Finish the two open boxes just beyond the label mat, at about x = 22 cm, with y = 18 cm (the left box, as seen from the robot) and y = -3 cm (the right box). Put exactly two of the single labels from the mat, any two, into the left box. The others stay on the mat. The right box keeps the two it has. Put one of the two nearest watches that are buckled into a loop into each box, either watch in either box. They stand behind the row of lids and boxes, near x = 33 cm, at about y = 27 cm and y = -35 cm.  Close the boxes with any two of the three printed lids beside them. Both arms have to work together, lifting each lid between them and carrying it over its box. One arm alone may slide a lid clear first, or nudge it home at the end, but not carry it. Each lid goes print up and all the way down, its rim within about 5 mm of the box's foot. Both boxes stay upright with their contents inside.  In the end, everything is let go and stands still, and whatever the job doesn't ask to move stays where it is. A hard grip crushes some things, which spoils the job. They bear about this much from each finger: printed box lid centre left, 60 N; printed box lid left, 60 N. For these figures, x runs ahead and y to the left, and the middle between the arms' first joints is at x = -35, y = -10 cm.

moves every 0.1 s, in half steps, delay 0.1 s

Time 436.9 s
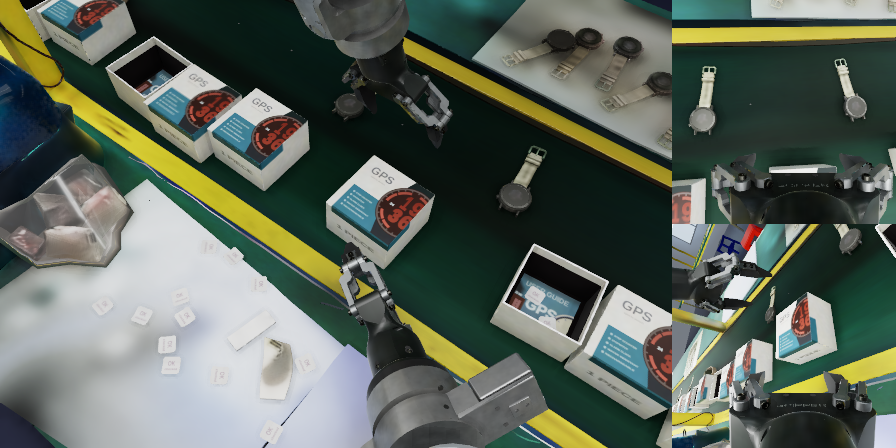C559 R508639317486551585545580459078e553584171 L523637365530595512572486432100e419527342

R497500497500500500516
R499500499500500500505 L497498503
L498498504
L498498504
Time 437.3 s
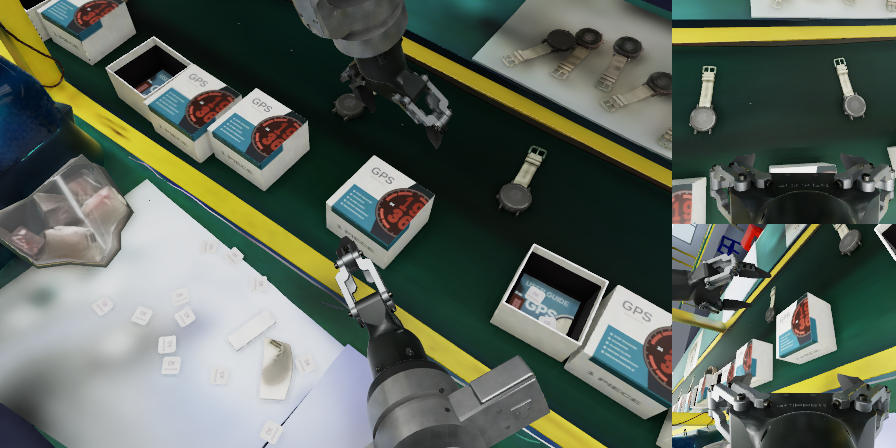C559 R507638317486551585545580459101e553584171 L523637365530595512572486432101e418527342

hold
hold
hold
hold
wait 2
